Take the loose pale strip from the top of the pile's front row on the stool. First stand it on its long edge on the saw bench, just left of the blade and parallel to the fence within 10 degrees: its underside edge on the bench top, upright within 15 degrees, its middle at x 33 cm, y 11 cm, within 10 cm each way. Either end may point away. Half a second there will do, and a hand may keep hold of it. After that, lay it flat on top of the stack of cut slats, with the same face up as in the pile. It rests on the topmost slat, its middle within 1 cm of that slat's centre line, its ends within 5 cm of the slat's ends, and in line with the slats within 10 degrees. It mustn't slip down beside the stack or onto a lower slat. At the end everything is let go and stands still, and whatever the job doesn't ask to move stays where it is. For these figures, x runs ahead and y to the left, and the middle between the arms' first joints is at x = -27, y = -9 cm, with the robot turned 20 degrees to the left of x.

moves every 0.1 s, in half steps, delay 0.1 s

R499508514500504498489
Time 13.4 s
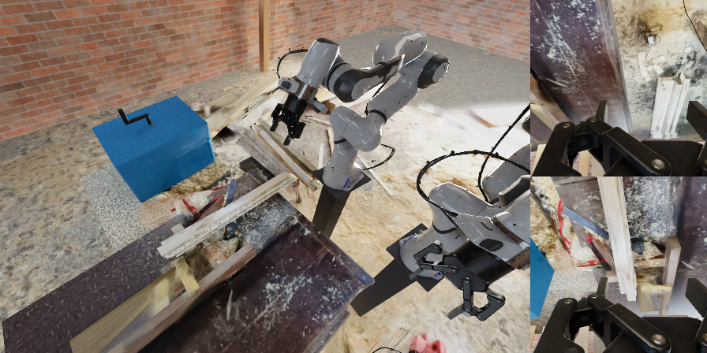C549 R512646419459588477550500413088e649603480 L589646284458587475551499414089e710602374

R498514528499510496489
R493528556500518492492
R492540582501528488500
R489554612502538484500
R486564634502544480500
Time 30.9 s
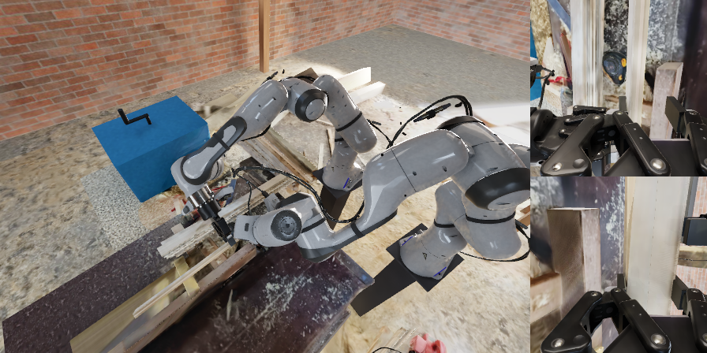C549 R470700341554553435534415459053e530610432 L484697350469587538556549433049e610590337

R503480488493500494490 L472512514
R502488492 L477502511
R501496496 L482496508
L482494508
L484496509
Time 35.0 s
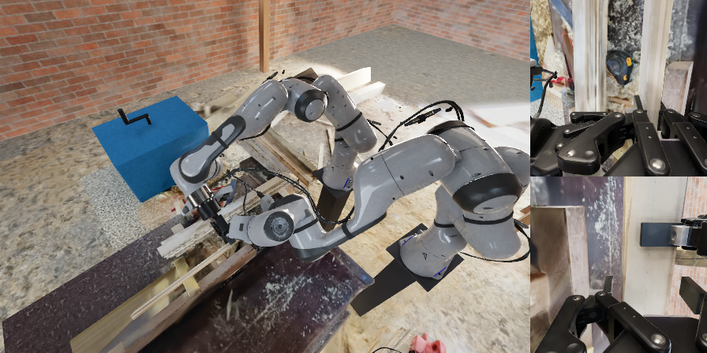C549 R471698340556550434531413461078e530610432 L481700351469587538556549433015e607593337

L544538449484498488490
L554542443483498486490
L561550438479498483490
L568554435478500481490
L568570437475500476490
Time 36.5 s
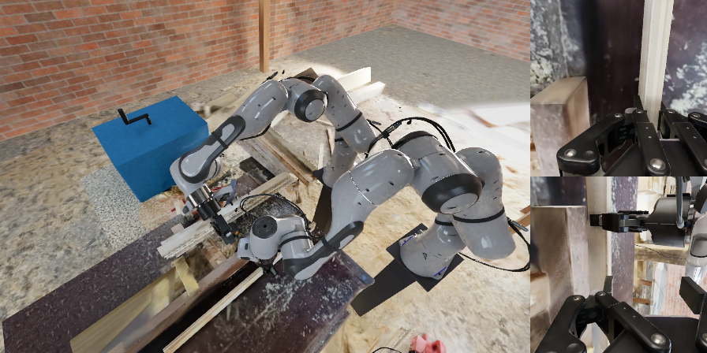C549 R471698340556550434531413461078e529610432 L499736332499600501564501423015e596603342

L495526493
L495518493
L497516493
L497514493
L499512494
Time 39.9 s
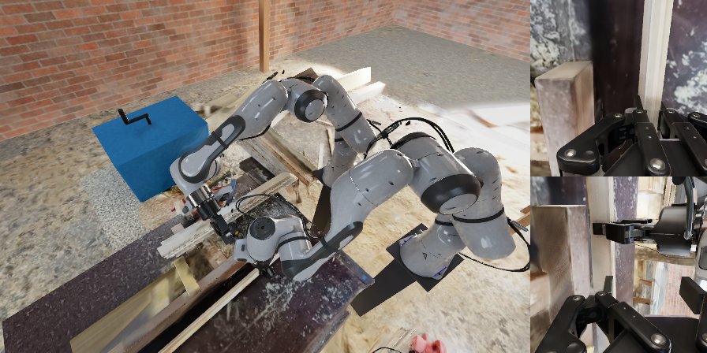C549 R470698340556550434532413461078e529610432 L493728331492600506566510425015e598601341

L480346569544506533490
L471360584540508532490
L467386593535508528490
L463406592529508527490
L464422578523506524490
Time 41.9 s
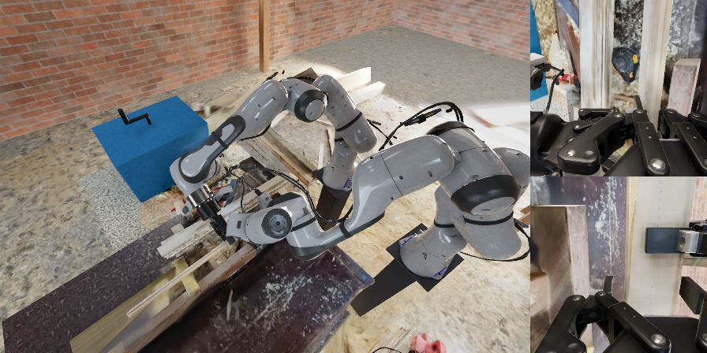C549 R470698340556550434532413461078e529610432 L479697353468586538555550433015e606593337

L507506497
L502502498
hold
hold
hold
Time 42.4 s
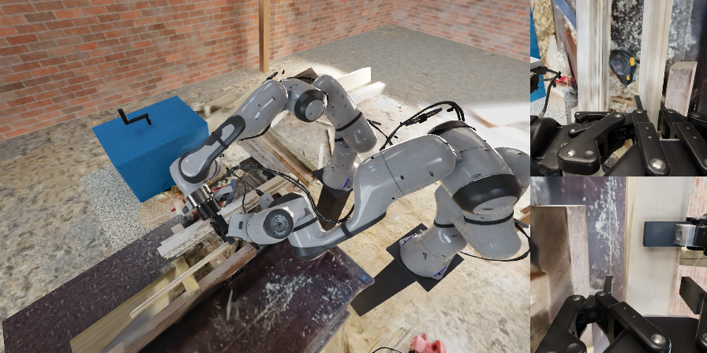C549 R470698340556550434532413461078e529610432 L480698353468587538555550433015e607593337

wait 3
R500500500500500500460
R500500500500500500460
R500500500500500500460
R500500500500500500460
R500500500500500500460
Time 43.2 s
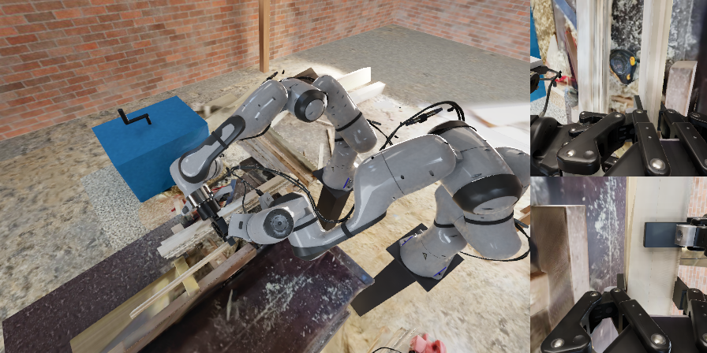C549 R470698340556550433531413461054e529610432 L480698353468587538556550433015e607593337

R500500500500500500460
R500500500500500500460
hold
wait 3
L500500500500500500534
L500500500500500500534
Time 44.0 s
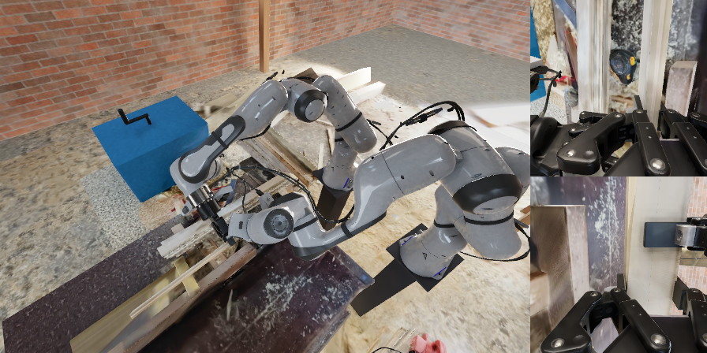C549 R470698340556550433531413461054e529611432 L480698353468587538556550433015e607593337

L500500500500500500534
L502504500500500498524
R498496500 L502508500500500498514
R498494500 L502510500500500498505
R498494500 L502510500
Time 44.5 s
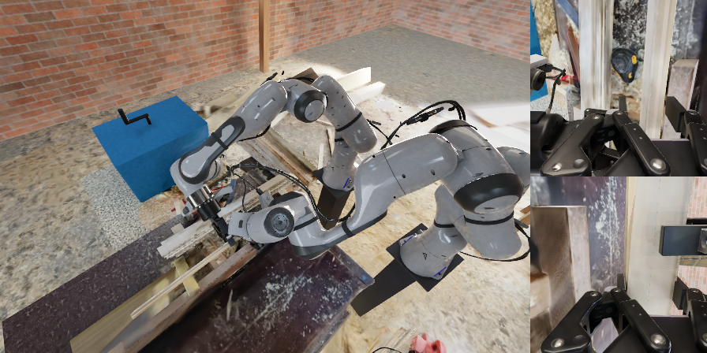C549 R471698340556550433531413461054e529611432 L479697353467586538555550433049e607592337

R500496500 L502510500
L502510500
L500508500
L498504500
hold
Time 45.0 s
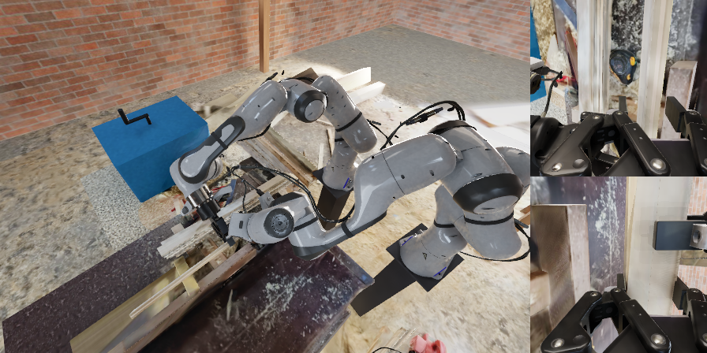C549 R470698340556550433531413461054e529611432 L480698353468587538556550433049e607592337

hold
L504480491
L510462484
L523432470
L536406461
R503498507502500502490 L563384447
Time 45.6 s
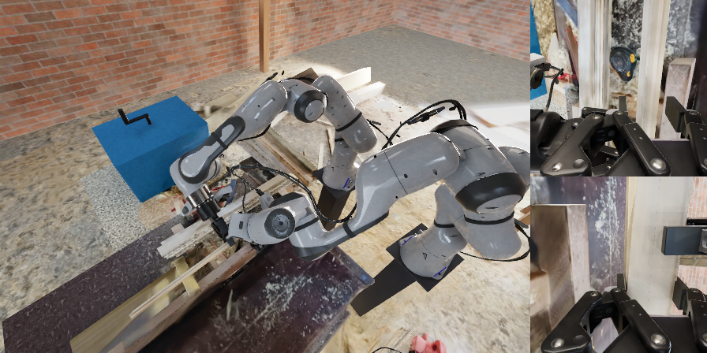C549 R470698339556550433531413461054e529611432 L480693350467586538555550434049e611590337

R501500513503500505490 L590374436
R502502525510500510490 L613388435
R503506540515500516490 L627408439
R507512561523500524490 L620432449
R509514576528500529490 L610452459
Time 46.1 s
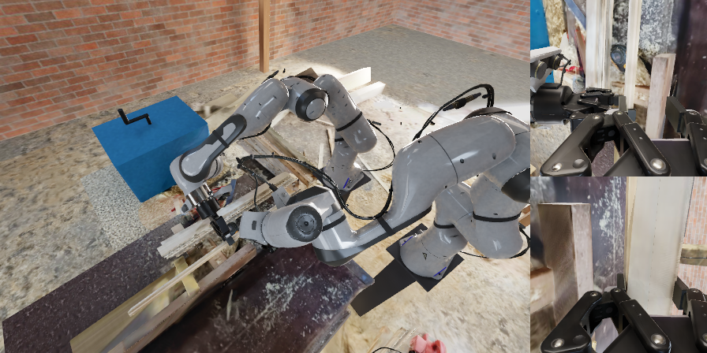C549 R469698342552555435535417457054e532607432 L493673339466586539556551435049e624582336

R511514595535498537490 L586468472
R514514608540498542490 L568480481
R517514617543498547490 L547490490
R520514621543500547490 L534496493
R523518624545500547490 L526498496
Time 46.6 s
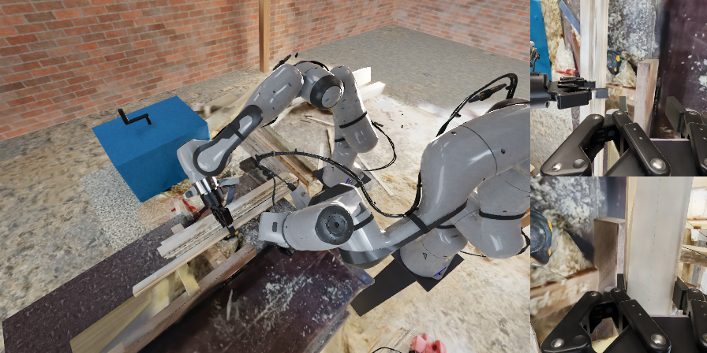C549 R467701358535579450553439441054e543596433 L501669336467586538557551435049e634578338

R525522627545500547490 L522498495
R524534629545502545490 L519496496
R522542630545504545490 L513496497
R521552624544504541490 L508496500
R521556616541504536490
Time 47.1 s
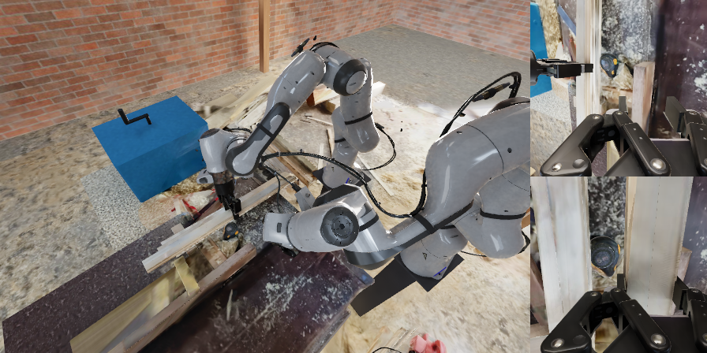C549 R468708379508596474565475428054e557586435 L504669335468586539556550434049e636578338

R519552597533504528490
R515546579527504525490
R511534560520502519490 L496502499
R508524545515502514490 L496502499
R506510528510500509490 L496502499
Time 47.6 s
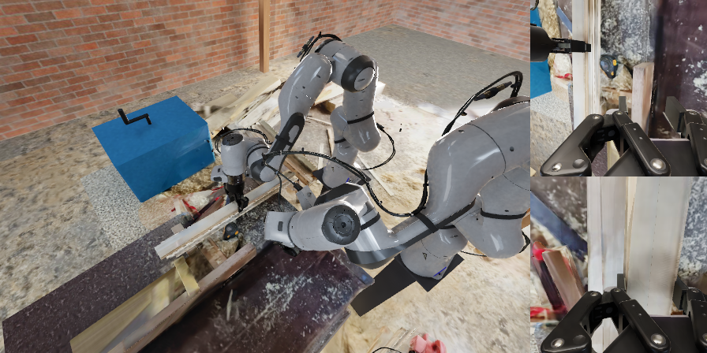C549 R470717392494599490566497425054e561583435 L505668335468587538555550433049e637578338

R504502519507500506490 L496502499
R501496513 L496502499
R501496513 L496502499
R502496511 L496502499
R501498513 L496502499
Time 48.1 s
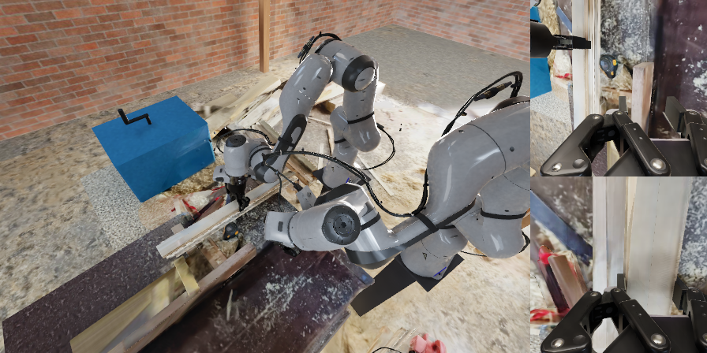C549 R470717393493599492566499425054e561583435 L505668335468587538555550433049e637578338

R502500509 L496502499
R503500507 L496502499
L496502499
L496500499
L496500499
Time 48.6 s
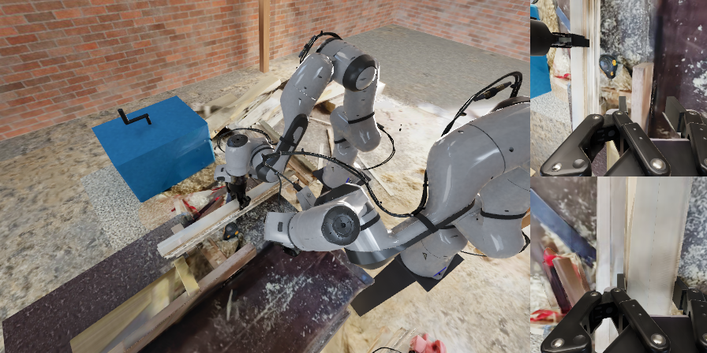C549 R470717395492599493566500425054e562583435 L505669335468587538555550433049e636578338

L496498499
L496498499
L496498501
L496498501
L496498501
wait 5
R495504503
R492506506
R490508508
R488512509
R486516509
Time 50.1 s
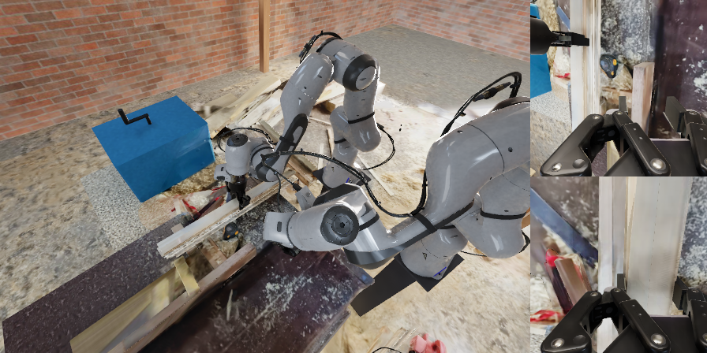C549 R470717396492599494565501424054e562583436 L504669335468587538555550433049e636578338

R486516509
R484520509
R481520510
R481520510
R479522510
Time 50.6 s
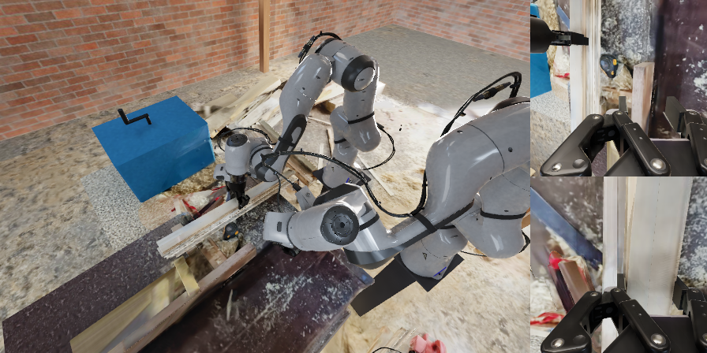C549 R469719397491599494564501424054e561583435 L504669335468587538556550434049e636578338

R477522509
R478522507
R478524505
R481526502
R484526500
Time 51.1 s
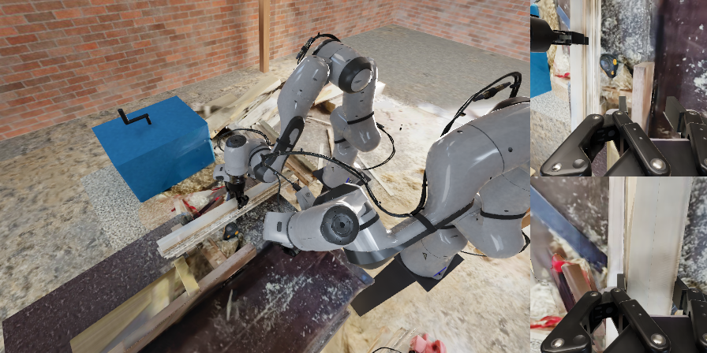C549 R468721398491599494564501424054e559584435 L504669335468587538555550434049e636578338

R484524500
R484524498
R484522498
R484524498
R484524498
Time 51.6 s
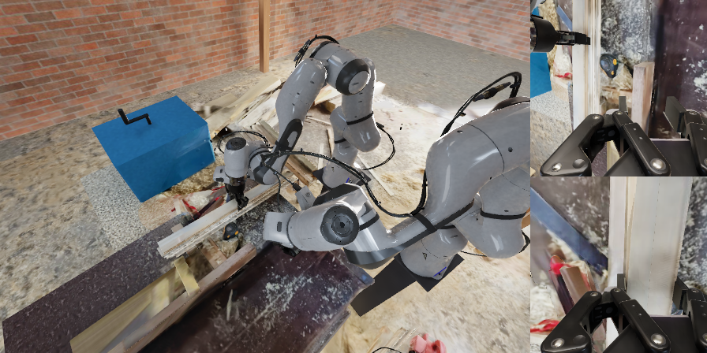C549 R468723398491599495565502424054e558585434 L504669335468587538555550434049e636578338

R484524498
R484524496
R484524496
R486526497
R486530497
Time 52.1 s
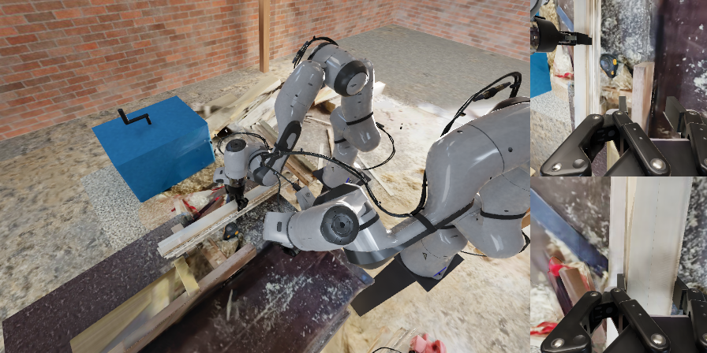C549 R467725398491599495565502424054e557586434 L504669335468587538555550433049e636578338

R500500500500500500490
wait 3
R500500500500500500521
R500500500500500500521
R500500500500500500521
R502502500500500500514
R502504500500500498505
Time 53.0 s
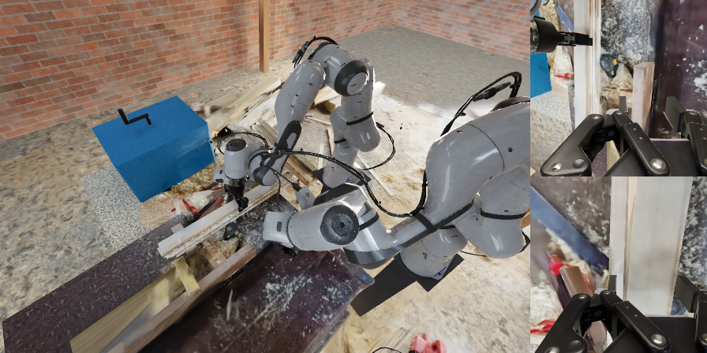C549 R467724398490599494565502424075e557586434 L504669335468587538555550433049e636578338

R504506501
R504506501
R504506501
R504506501
R502504500
R502504500
hold
R502492500
R502478502
R503454503
R505430503
R507406506
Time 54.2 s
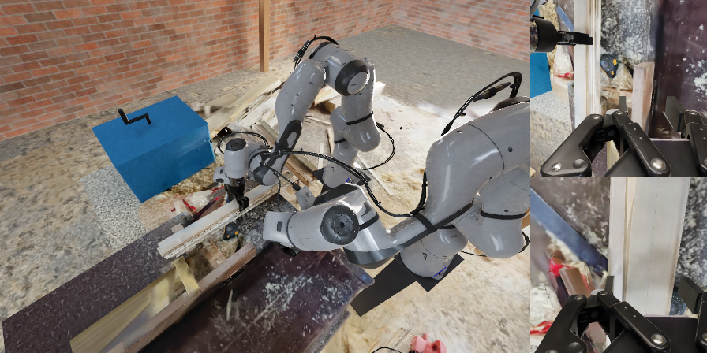C549 R468722398491599495565501424075e559585435 L504669335468587538555550433049e636578338

R509392506
R510396509
R510406509
R511430507
R509450506
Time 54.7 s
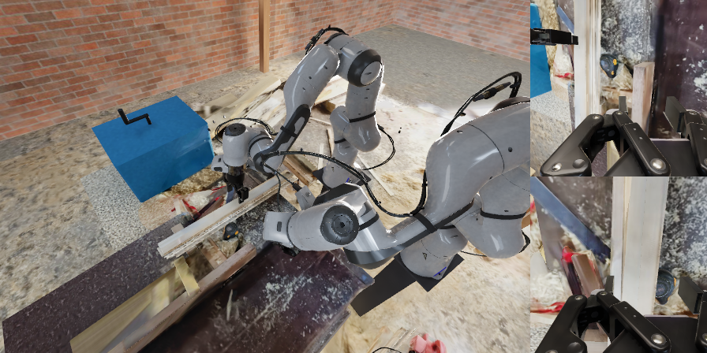C549 R468706399491599494565501424075e567580439 L504669335468587538555550433049e636578338

R507470504
R505484503
R503490503
R503492503
R503490503
R503490503
R503490503
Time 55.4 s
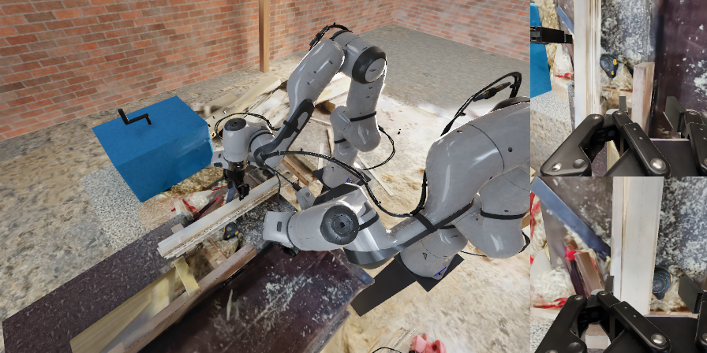C549 R469704400491599495565501424075e570579440 L504669335468587538555550433049e636578338

R502492500
R502494500
hold
hold
hold
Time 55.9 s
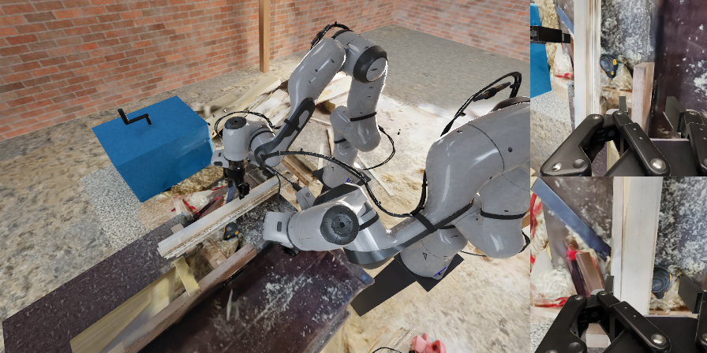C549 R469702400491599495565502424075e571579440 L504669335468587538555550433049e636578338

hold
hold
hold
hold
hold
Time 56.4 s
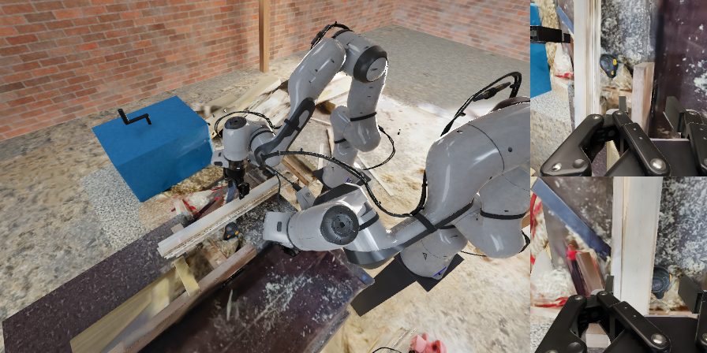C549 R469702400491599495565502424075e571579440 L504669335468587538555550433049e636578338

hold
hold
hold
hold
hold
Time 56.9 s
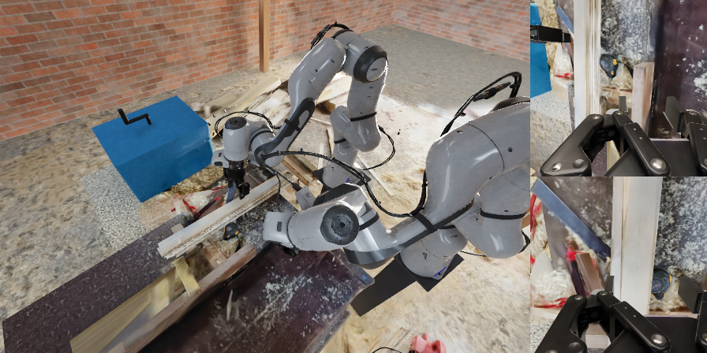C549 R470702400492600495565501424075e571579440 L504669335468587538556550433049e636578338

hold
hold
hold
hold
hold
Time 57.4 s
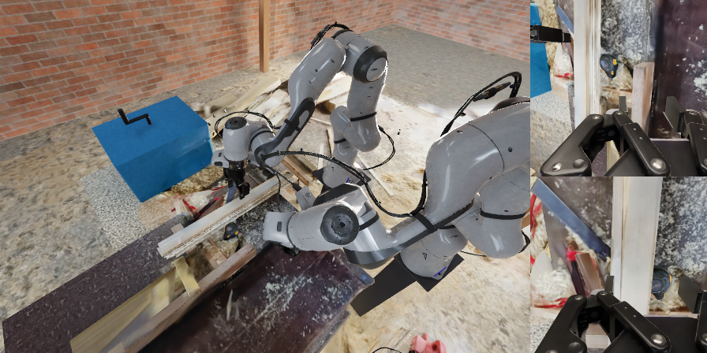C549 R470702400492600495565501424075e571579440 L504669335468587538556550433049e636578338

done
